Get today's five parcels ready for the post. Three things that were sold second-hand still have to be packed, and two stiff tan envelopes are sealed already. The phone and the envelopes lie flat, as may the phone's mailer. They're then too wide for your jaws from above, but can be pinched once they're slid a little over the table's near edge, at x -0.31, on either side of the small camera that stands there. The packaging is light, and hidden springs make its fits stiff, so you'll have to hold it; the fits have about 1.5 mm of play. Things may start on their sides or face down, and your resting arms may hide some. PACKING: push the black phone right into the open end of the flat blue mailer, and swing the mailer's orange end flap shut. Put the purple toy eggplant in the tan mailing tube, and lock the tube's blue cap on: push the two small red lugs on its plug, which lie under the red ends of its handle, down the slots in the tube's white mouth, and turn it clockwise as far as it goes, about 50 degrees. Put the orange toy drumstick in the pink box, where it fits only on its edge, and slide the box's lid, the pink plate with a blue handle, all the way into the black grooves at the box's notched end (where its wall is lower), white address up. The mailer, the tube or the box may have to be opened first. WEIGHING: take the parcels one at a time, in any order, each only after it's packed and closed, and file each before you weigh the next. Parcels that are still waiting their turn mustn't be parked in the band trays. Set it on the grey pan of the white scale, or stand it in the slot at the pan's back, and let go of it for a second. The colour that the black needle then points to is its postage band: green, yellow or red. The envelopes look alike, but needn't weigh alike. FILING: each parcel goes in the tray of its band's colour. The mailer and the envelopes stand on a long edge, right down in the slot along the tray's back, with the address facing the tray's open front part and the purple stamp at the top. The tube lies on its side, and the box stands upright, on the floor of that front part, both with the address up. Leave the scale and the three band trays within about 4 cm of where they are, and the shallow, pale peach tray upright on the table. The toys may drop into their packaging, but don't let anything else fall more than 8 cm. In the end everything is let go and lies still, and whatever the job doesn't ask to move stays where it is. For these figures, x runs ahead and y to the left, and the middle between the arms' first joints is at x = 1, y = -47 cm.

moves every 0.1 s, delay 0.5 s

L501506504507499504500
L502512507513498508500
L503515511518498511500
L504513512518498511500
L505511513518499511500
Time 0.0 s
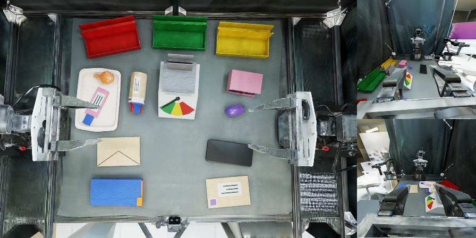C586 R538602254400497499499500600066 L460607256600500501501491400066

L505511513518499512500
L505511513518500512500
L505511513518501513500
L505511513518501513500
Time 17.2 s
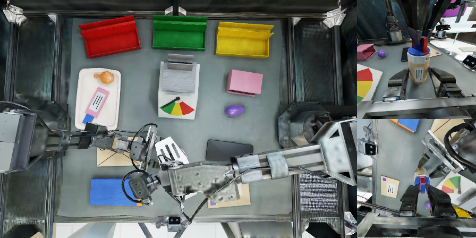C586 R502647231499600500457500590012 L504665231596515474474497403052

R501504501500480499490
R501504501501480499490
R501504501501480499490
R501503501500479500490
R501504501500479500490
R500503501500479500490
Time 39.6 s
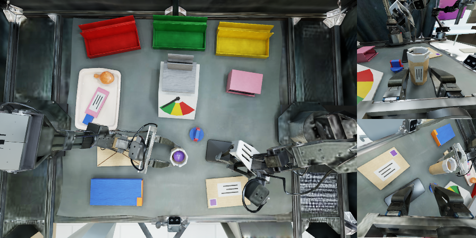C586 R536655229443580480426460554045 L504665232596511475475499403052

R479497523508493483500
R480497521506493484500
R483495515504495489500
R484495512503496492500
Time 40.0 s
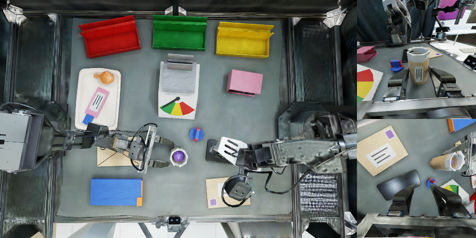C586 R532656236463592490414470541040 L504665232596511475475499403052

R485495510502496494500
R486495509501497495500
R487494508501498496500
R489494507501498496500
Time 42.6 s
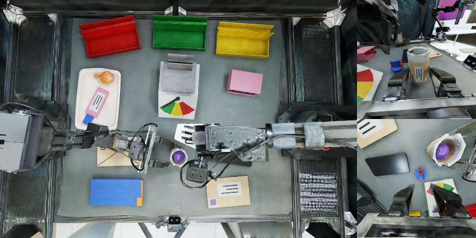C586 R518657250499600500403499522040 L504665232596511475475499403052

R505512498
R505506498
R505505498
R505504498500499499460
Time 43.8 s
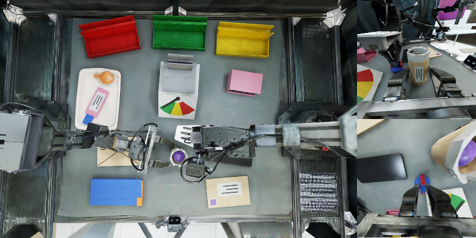C586 R518671250499600500402499521012 L504665232596511475475499403052

R494434499499503504490
R493434498499504504490
R491435495499504504490
R483452484500503503490
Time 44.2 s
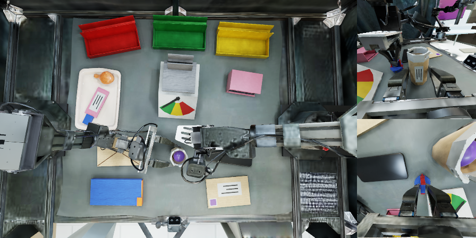C586 R519669250501600500402501520012 L504665232596511475475499403052

R475467475500502503490
R474481473
R476490475
R478492480
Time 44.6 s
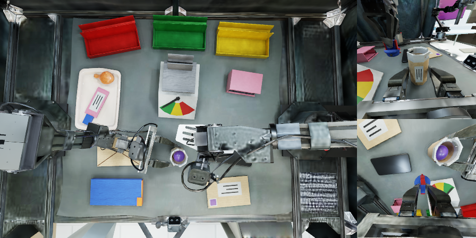C586 R519650249501600499403501524012 L504665232596511475475499403052

R481495483
R483495486
R485495489
R488495491
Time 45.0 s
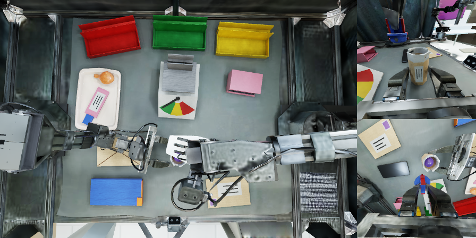C586 R512640241499600499403499525012 L504665232596511475475499403052

R490497493
R492498496
R493500496
R493501497
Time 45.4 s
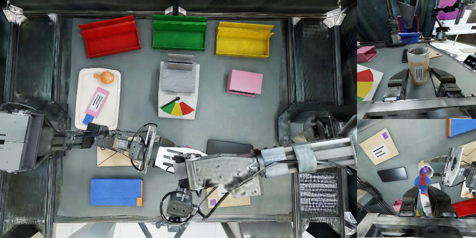C586 R507640235499600499403499525012 L504665232596511475475499403052

R492499495
R494497497
R495495498
R495494499
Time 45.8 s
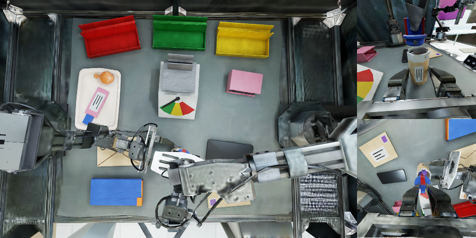C586 R505642233500600499403500525012 L504665232596511475475499403052

R496494499
R495494499
R496494499
R497495500
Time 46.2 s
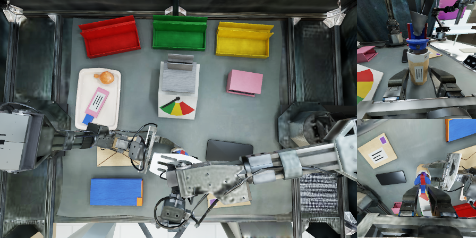C586 R504643232500600500403500525012 L504665232596511475475499403052

R499496500
R499497500
R499498500
R499498500
hold
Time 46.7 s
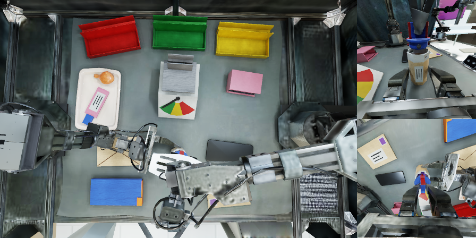C586 R503643232499600499403499526012 L504665232596511475475499403052

hold
hold
R500502501499502502490
R501504501499503503490
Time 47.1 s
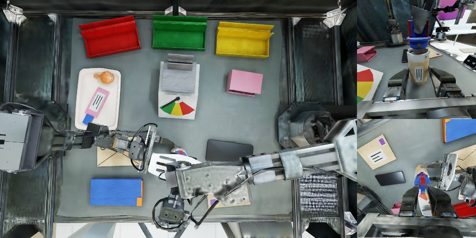C586 R503642232498600499403498526012 L504665232596511475475499403052

R502506502499503502490
R503506501
R503507501
R503508502
R503509503
R503511502
R503510502
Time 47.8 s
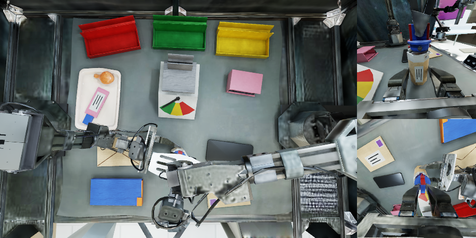C586 R502644231495600499404496528012 L504665232596511475475499403052

R502510502
R502512502
R502513502
R502513501
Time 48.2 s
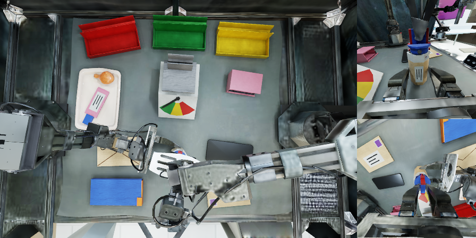C586 R502646232495600499404495528012 L504665232596511474474499403052

R503513501
R502512501
R502513502
R502512502500506498490
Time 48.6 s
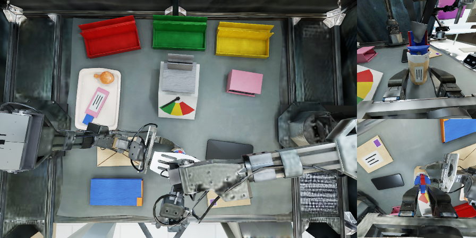C586 R502647232494600498404495528012 L504665231596511474474500403052

R502512502500512498490
R502511502500515498490
R501510501500514498490
R501509501499516498490
R502509502499521498490
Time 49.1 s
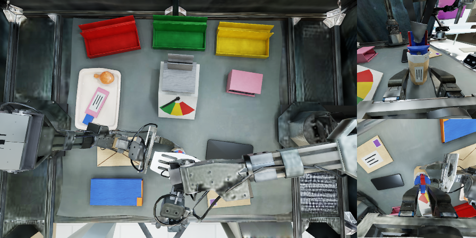C586 R503647232494600498405494529012 L504665231596511474474500403052

R501509502498523497490
R501509501498523497487
R501508501498524497486
R502508501498524498485
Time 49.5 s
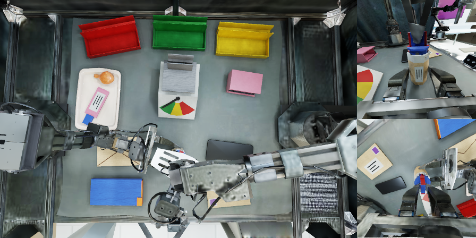C586 R503647232493600499410495544012 L504665231596511474474500403052

R502507502498525498484
R502507501498525498483
R502507502498526497481
R501507502498526497480
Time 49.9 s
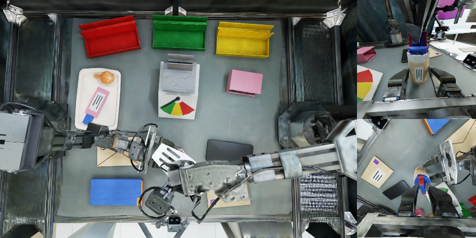C586 R503647231494600499423495563016 L504665231596511474474500403052

R501507504498527497479 L501499503
R501506505498527498479 L501499503
R500506506498520498490 L501498504
R499507506499513499490 L501500504
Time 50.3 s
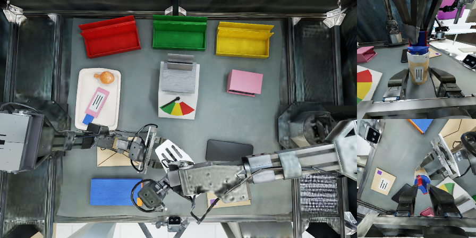C586 R503647231493600499440497580021 L504665231596511474473499404052

R499507508499509499490 L501499504
R498506508499507499490 L501498504
R498507508499507499490 L501499505
R498506508499507499490 L501498504
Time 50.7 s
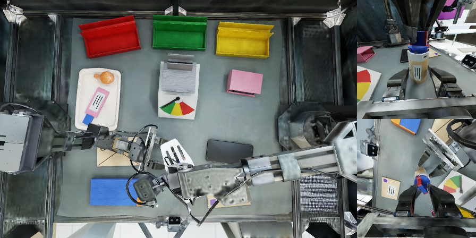C586 R504647230495600499460499592022 L503665230596511473473499404054

R498506507499506499490 L501498504
R498506508499506499490 L501498505
R499507508499505499490 L501498505
R498506508500505499490 L501499504
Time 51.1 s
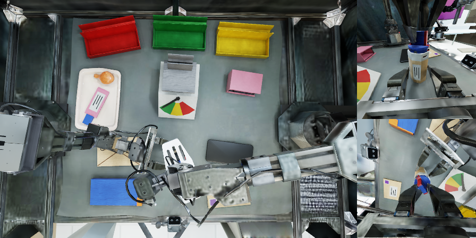C586 R504647230495600499464499593022 L503665230596511473473498404053

R498506508500505499490 L501499505
R498506507500505499490 L501498505
R498506507500505499490 L501498505
R498506507500505499490 L501498504
R498506507500505499490 L501499505
R498506508500505499490 L501499505
R498506507500504499490 L501499505
R498506507500504499490 L501498505
R498506507500504499490 L501498505
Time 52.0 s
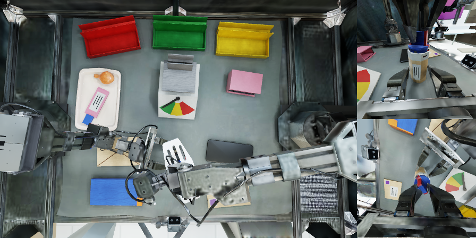C586 R504647230495600499466500594022 L503665230596511473473498404053

R498506508500504499490 L501498505
R498506508500504500490 L501499505
R498506508500504499490 L502499505
R498506508500504499490 L501498505
R498506508500504499490 L501499504
R498507508500504499490 L502498505
R498506507500504499490 L501498505
R498506508500504500490 L501498504
R498506508500504500490 L501499505
R498506508500504500490 L501498504
R498506508500504499490 L502498504
R498506508500504499490 L501500504
R498506508500504500490 L501499505
R498506508500504500490 L501498505
R498506508500504499490 L501498505
R498506508500504500490 L501498505
R498506508500504500490 L501499505
R498506508500504499490 L501498505
R498506508500504499490 L501498505
R498507508500496499490 L501498505
R498506508501488500490 L501498505
R498506507501482500490 L502498504
R498505507501480500479 L502498504
R499505507502479500481 L501499505
R499504507502478500483 L501500505
R500505508502478500484 L501499504
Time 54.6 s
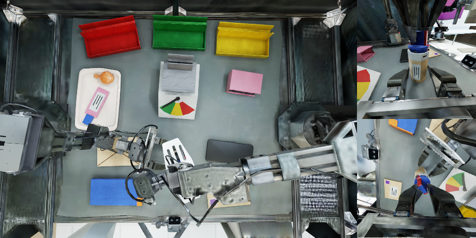C586 R504647230495600498463500593022 L503665230596511473473498404053

R500504508503479500486 L501498504
R500504509503479500487 L501499505
R500504509503478500488 L501499504
R500503509503477500489 L501499505
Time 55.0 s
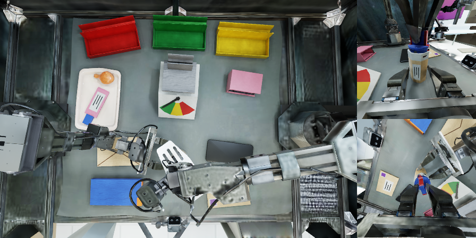C586 R503647229495600497440500580016 L503665230596511473473498404053

R500503509503477500489 L501499504
R500502508502477501490 L501499503
R499500508502478501490 L501499503
R498499508502486501490 L501499503
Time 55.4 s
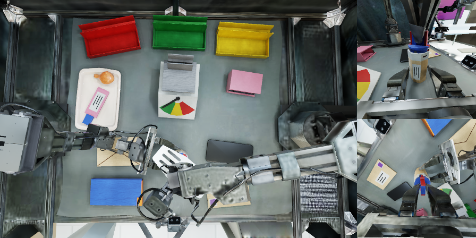C586 R503647229496600497421498562012 L503665230596511474474497404053

R499500508502492501490 L500499502
R499500506501495501490
R499500506501496501490
R499499507501496501490
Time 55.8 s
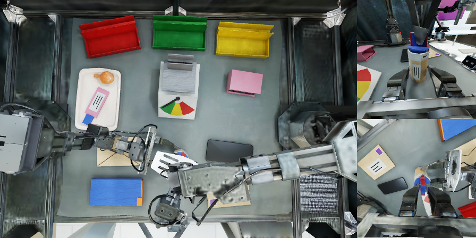C586 R503648230496600497408498538012 L504665231596511474474497403053

R499500506501496501490
R499500505
R500500505
R500500504
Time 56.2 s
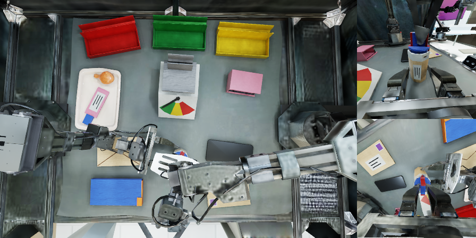C586 R503648230496600497405497532012 L504665231596511475475497403053

R500500504
R500500504
R500500503 L500499499502502499490
R500500503 L500500499503502500490
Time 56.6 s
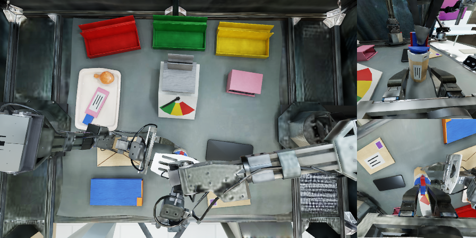C586 R503648230496600497404497529012 L504665231596511475475497403053

L500499499503502499490
hold
L500499499502502499490
hold
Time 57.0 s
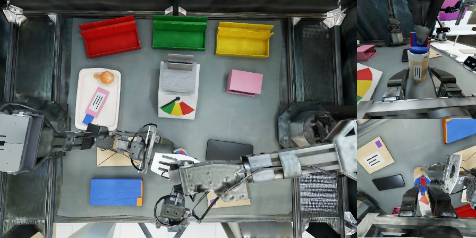C586 R503648231495600498404496528012 L504665232596511475476496403053

L500499498503502499490
L500499498503501499490
L499500498503501500490
L499500497503502499490
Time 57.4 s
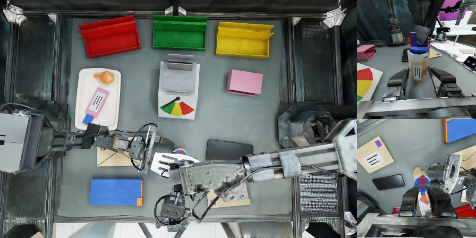C586 R503648231495600498404496528012 L504665232596511475475496403053

L500499496503502499490
L499499496503502499490
L499500496503502499490
L499500497503502499490
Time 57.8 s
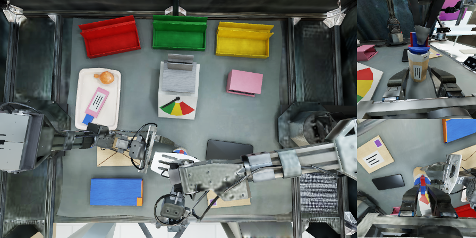C586 R503648231495600498404496528012 L504665232596511475476496403053

L499499496503502499490
L500499497503502499490
L499500496503503499490
L499499496503503499490
L499499496503502499490
L499499497503502499490
L499500496503502499490
L499500496503502499490
L499499496503502499490
L499500496503502499490
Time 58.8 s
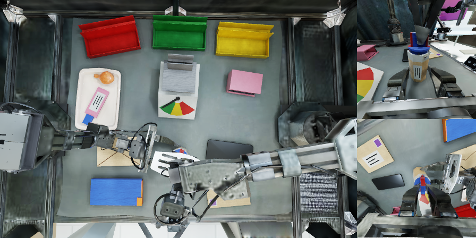C586 R503648232495600498404496528012 L504665232596511476476496403053

L500500496503502499490
L499500496503502499490
L499499496503502499490
R500504498 L499500495503503499490
R500506499 L499499495503503499490
R500508499 L499500495503503499490
R500511498 L499499496503502499490
R500511499 L499500496503502499490
R500510499 L499500495503503499490
R500510498 L499500496503502499490
R500510498 L500499496503502499490
R500509498500505499490 L499500496503502499490
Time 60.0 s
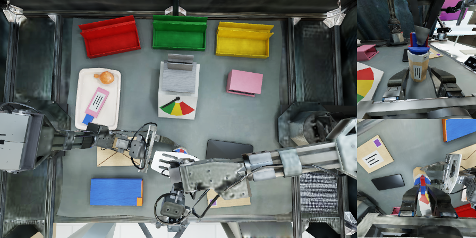C586 R503648232495600498404496529012 L504665232596511476476496403053

R499509499500511498490 L499499496503502499490
R500510499500514498490 L499499496503502499490
R500509499500515498490 L499500496502502500490
R500508499500516498490 L499500496502502500490
R500508499500518498490 L500499497
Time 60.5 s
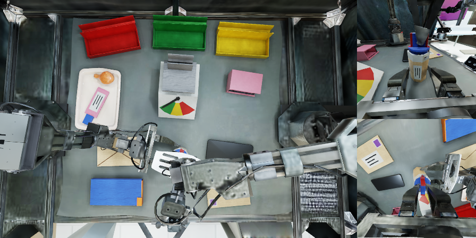C586 R503648232494600498405495530012 L504665232596511476476496403053

R500508499499519497490 L499499497
R499507499499521498490 L499499498
R499506501499523498490 L500499498
R499506501499524498490
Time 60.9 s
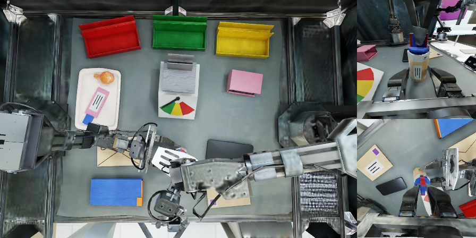C586 R503648232494600498411495546012 L504665232596511476476497403053

R499505500499524498487
R498505501499524498485
R498504501499524499484
R498505501499524499483
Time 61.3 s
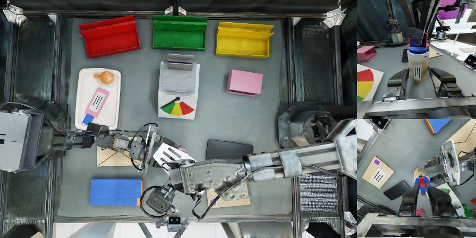C586 R504648231494600498423497564014 L504665232596511475475499403053

R497504501499525499482
R497503502499525499482
R496503502499515499486 L501498502500500499490
R496503503500508500486 L501498501500500499491
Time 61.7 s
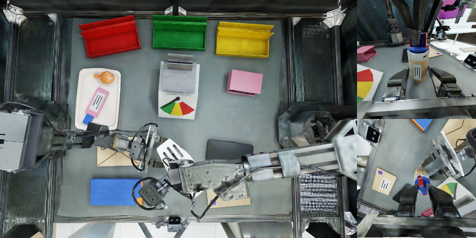C586 R504649231495600498442499581018 L504665232596512474474499403053

R496504503500505500486 L502497501500500499491
R496503503500504500490 L501498501
R495503503500504500490 L501498501
R496503504500504500490 L501498501
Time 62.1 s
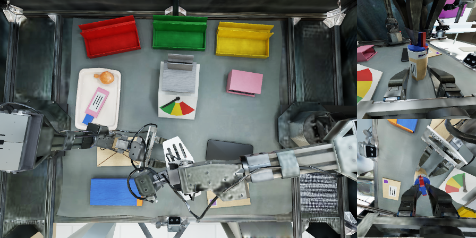C586 R504649231496600498464500593015 L503666231596512474474499403050

R496503503 L502497501
R496503503 L502497501
R496503503 L502497501
R496503503 L502497501
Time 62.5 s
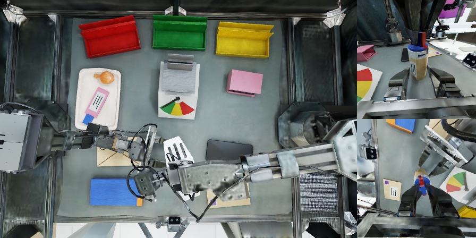C586 R504649231496600498467501594015 L503666231596512474474499403050

R496502503 L502497501
R497503503 L502497501
R497503504 L502497501
R497502503 L503497502
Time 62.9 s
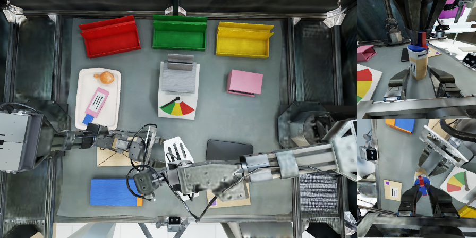C586 R504649230496600498468501595015 L503666231596512474474499404049

R497503504 L502497501
R497502503 L502498502
R497503503 L502497501
R497502503 L502497501
R497503504 L502497501
R499502502 L501499501500500499514
R500501501500500500490 L501499501500500500500
R500501500500499500488 L501500501500500500511
R502501495500497499489
R503502494500496499489 L501497500
R503501493500496499489 L501497500
R503502493500497499490 L501497500
